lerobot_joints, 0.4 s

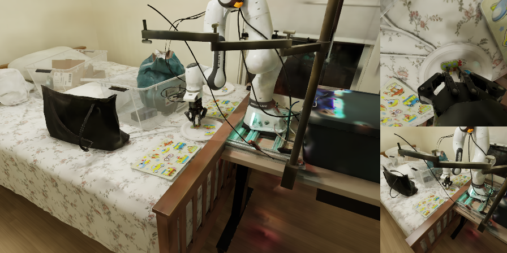R joints -18 24 17 -156 -51 170 -90, 326 71 25, -8 0 -100, -64 -77 5, 28. Camera -228 1201 718, 41 -77 -49, -88 -47 0
{"j1.pos": -17.6, "j2.pos": 24.0, "j3.pos": 17.0, "j4.pos": -155.8, "j5.pos": -51.2, "j6.pos": 170.4, "j7.pos": -90.3, "grip.pos": 32}

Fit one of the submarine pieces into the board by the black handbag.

{"j1.pos": -15.5, "j2.pos": 23.9, "j3.pos": 15.1, "j4.pos": -155.7, "j5.pos": -53.8, "j6.pos": 171.1, "j7.pos": -87.5, "grip.pos": 31}
